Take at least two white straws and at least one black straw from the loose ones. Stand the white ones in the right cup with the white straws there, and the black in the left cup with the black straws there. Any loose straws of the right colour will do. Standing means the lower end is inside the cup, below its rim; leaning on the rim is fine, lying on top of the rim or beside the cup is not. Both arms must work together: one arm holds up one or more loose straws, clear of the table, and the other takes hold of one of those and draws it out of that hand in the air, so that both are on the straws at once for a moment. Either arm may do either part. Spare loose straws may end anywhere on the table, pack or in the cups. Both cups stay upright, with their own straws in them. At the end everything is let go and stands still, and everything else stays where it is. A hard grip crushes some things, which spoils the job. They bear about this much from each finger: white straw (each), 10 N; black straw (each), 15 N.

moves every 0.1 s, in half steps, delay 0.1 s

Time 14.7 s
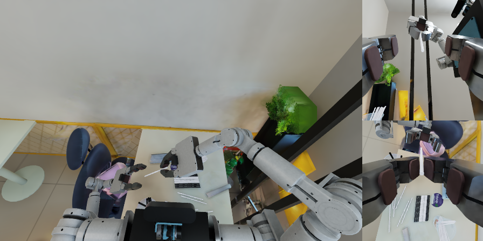C550 R486708338443582508490483598019e606610270 L451736340574433492493504400101e382792272

R518480500 L486484502
R509490500 L493492501
hold
hold
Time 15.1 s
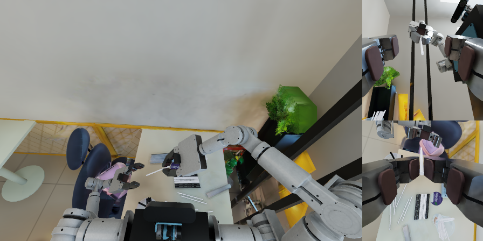C550 R489705338443582508490483598019e607610269 L449734340572431492493504400101e382792272

hold
hold
hold
hold
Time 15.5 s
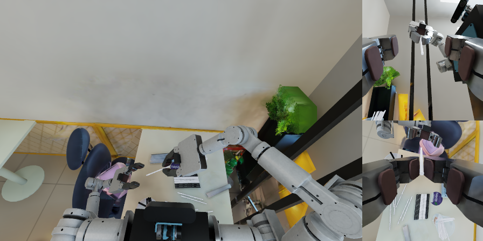C550 R489705338443582508490483598019e607610269 L449734340572431492493504400100e382792272

hold
hold
hold
hold
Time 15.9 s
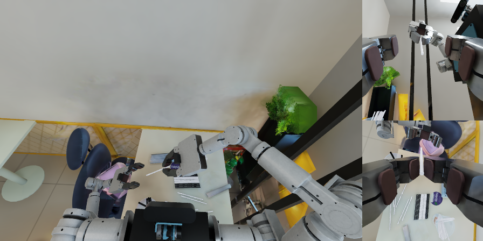C550 R489705338443582508490483598019e607610269 L449734340572431492493504400101e382792272

hold
hold
hold
hold
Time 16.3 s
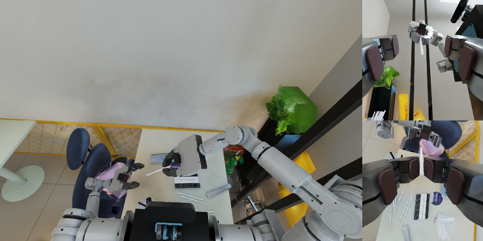C550 R489705338443582508490483598019e607610269 L449734340572431492493504400100e382792272

hold
hold
hold
hold
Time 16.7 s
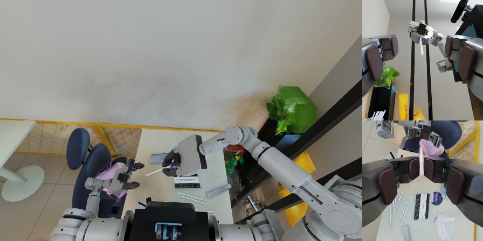C550 R489705338443582508490483598019e607610269 L449734340572431492493504400101e382792272

hold
hold
hold
hold
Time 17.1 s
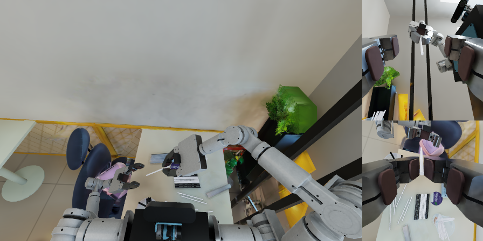C550 R489705338443582508490483598019e607610269 L449734340572431492493504400100e382792272

hold
hold
hold
hold
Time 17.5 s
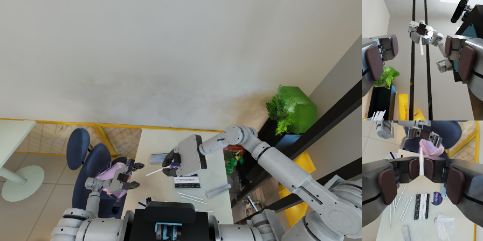C550 R489705338443582508490483598019e607610269 L449734340572431492493504400100e382792272

hold
hold
hold
hold
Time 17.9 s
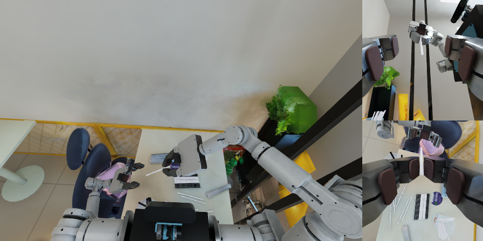C550 R489705338443582508490483598019e607610269 L449734340572431492493504400101e382792272

hold
hold
hold
hold
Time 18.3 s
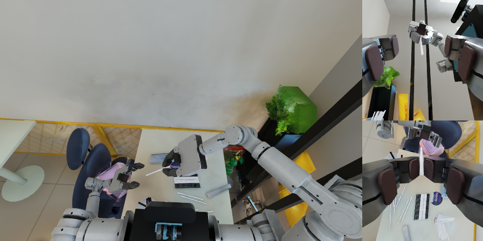C550 R489705338443582508490483598019e607610269 L449734340572431492493504400100e382792272

hold
hold
hold
hold
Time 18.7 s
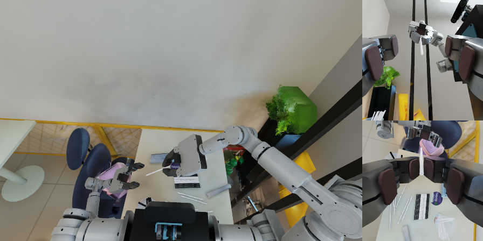C550 R489705338443582508490483598019e607610269 L449734340572431492493504400101e382792272

hold
hold
hold
hold
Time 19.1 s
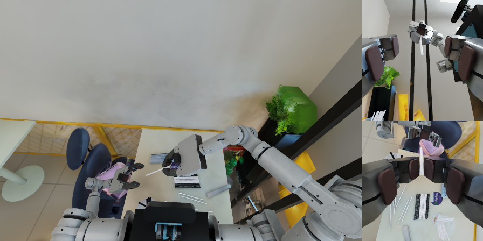C550 R489705338443582508490483598019e607610269 L449734340572431492493504400100e382792272

hold
hold
hold
L513510506496500503500e499500497
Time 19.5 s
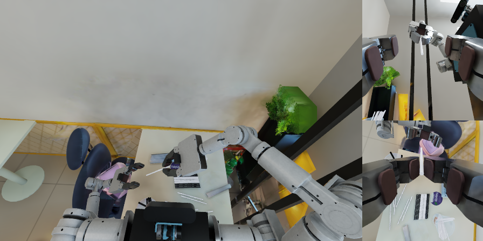C550 R489705338443582508490483598019e607610269 L449734340572431492493504400100e382792272

L548538520491500514500e488498497
L592578535487502532500e471496500
L624622541485502546500e459494503
L638664536487500556500e451490501
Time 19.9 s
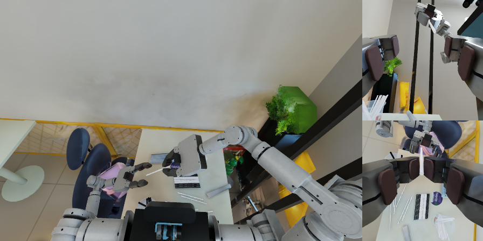C550 R489705338443582508490483598019e607610269 L463746347582443497493495400100e378791272

L633698523492498563500e445488499
L612716511501496564500e445486499
L583714502509496560500e447486499
L557694496516496554500e451486501
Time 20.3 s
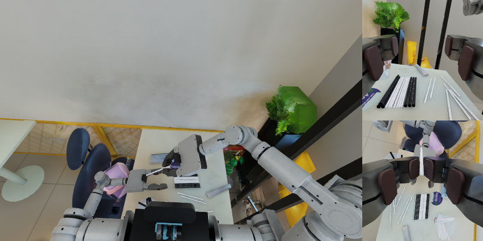C550 R489705338443582508490483598019e607610269 L489788353599485502500491400100e368789273

L534658494519496544500e459486498
L519612493516498532500e470490499
L509562495509500518500e483494503
L504520497504502506500e494498504
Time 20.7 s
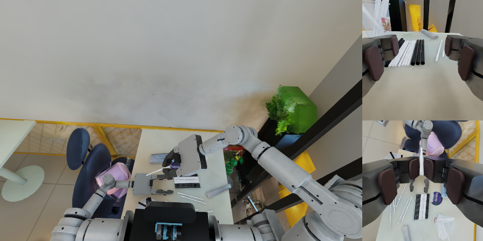C550 R489705338443582508490483598019e607610269 L496818353599514505504503400101e360786272

L500504500
hold
hold
hold
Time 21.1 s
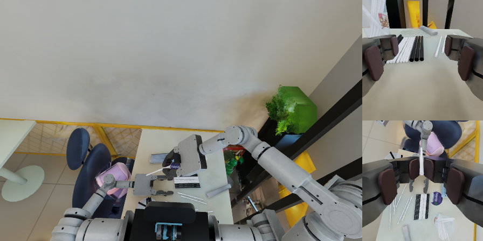C550 R489705338443582508490483598019e607610269 L496819352599515504504503400100e360786273

hold
hold
hold
hold
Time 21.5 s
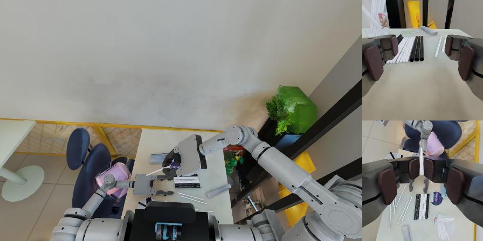C550 R489705338443582508490483598019e607610269 L496819352599515504504503400101e360786273

hold
hold
hold
hold
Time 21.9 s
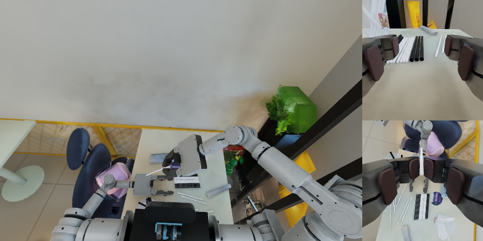C550 R489705338443582508490483598019e607610269 L496819352599515504504503400100e360786273

hold
hold
hold
hold
